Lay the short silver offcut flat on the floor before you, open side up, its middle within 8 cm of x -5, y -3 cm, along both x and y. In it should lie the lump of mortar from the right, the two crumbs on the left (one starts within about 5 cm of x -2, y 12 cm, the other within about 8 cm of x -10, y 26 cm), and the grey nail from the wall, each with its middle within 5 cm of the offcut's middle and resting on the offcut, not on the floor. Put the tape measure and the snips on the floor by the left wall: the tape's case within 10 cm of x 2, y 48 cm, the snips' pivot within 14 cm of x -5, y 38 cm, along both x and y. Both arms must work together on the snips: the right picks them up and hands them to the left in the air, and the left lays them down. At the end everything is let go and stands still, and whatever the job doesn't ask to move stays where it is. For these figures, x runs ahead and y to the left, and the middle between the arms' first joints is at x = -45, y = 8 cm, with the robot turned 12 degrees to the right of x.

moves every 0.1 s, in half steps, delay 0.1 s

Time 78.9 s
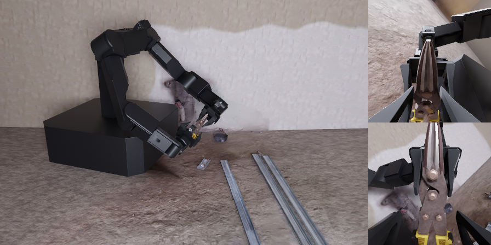C520 R517654655556474579575557466076e443614601 L523648654436538433428440535038e516607744

R471522445486504509500 L542522578523488492490
R475518460488504509500 L526530576526488490490
R477512477492502507500 L511526558519492493490
R476512481493500509506e485482476 L504528558519492495490
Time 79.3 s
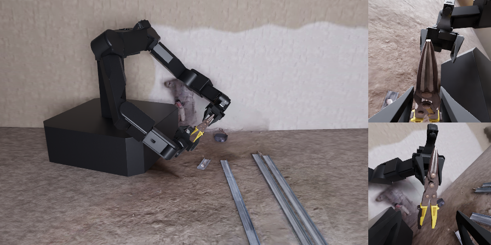C520 R516655647559482579572557460076e439611596 L530652666444552436422440519038e518606755

R473514478491500510506e483478472 L515536563525488493490
R472518481488496509500 L514526561519494493490
R484502474489500506500 L517532568523490494490
R488502474488500507500 L517538568530488493490
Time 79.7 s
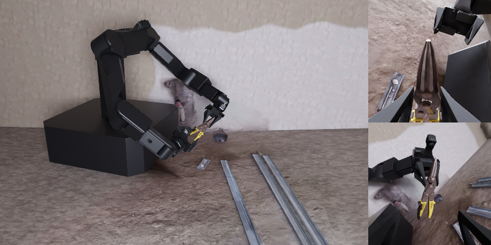C520 R513656645560488579569558456081e437609593 L533659675451565441419441502038e517606764

R483502476491498505500 L508528561521492494490
R485504471489500506506 L511532566523492494490
R484504474488500507506 L515536569527490492490
R482502475489500506500 L513530564521490494490
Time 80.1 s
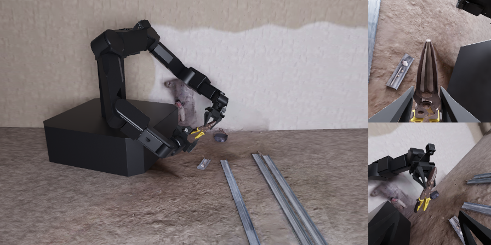C520 R512656642560495580567557453086e435606590 L535665684458576450417446487038e516605770

R484502474489500506500 L512532568522490496490
R485504476490500508500 L512538574528488494490
R485502476491500505500 L511532566523490494490
R484504474489500506506 L509534571524492495490
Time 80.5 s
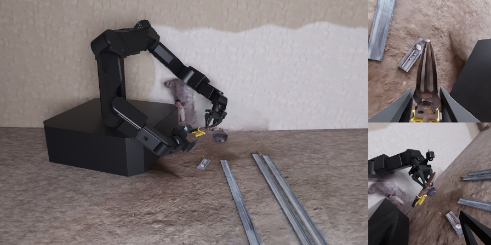C520 R512655639561500579565557450086e433603587 L537672695464584460417452473038e515605775

R484506474488500509506 L510540573528490494490
R482502475489500506500 L509538571526490495490
R484502474489500506500 L507538578526490495490e498486530
R483504476489500506500 L511542581528488494490e500486528
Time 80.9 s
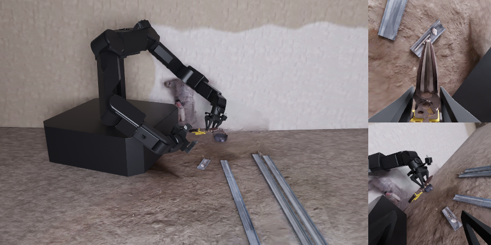C520 R511655636561508579563556446091e431600585 L538679704470591472418460460038e514605778

R485502478491500505500 L511540581526492495490
R484504480493500505500 L512538579524490495490
R487504483495500504500 L513544582526488495490
R486506484495500504500 L508550593526488495490
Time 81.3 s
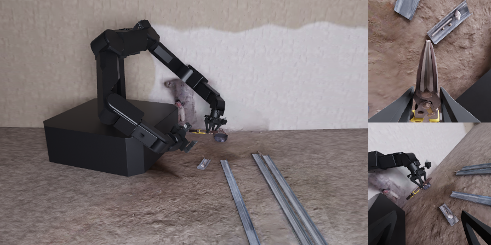C520 R510655635561511579562555444091e430598583 L540685714475596484418471451038e514604780

R488506485 L505540577520490497490
R488506485 L507536583523488498490
R489506487 L515536588526488495490
R489506487 L514540597528488494490
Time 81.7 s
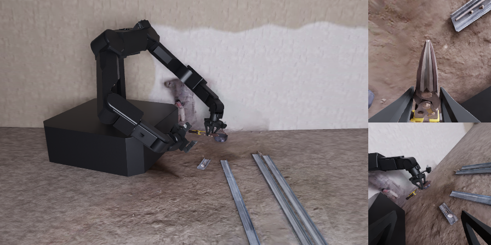C520 R510655634561512578562554444091e429598583 L542693724479598496420480443038e512605781

R491506488 L509548599532486495490
R495504493 L506554598535484496490
R497502499 L502542574525488497490
L500544551516492498490
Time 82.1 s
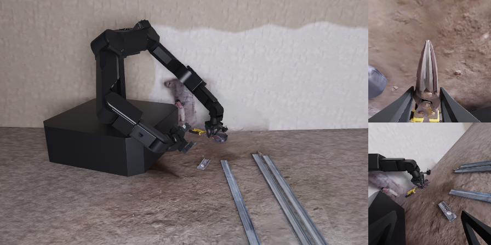C520 R509655633561513578561554443091e429597582 L544701740483598513426495433038e512606779

L498552535513496500490
L502550516509496501490
L512542515509496501490
L514532520507498502490
